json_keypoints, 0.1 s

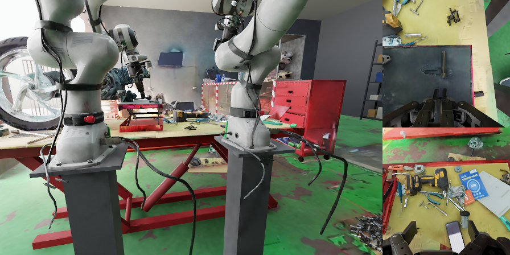R 349 -352 384, 46 1 -89, -1 -100 -2, 90. L 360 111 180, 0 -24 -97, -100 8 -2, 10. Camera -685 87 233, 95 -22 -22, -23 -97 0
{"right": {"points": [294.2, -353.0, 490.4, 349.9, -296.8, 384.9, 348.7, -406.4, 382.8]}, "left": {"points": [360.5, 139.3, 296.3, 345.4, 111.8, 179.5, 375.4, 109.4, 180.0]}}

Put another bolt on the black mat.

{"left": {"points": [366.0, 142.2, 283.5, 354.1, 114.6, 166.9, 374.0, 113.1, 166.9]}}
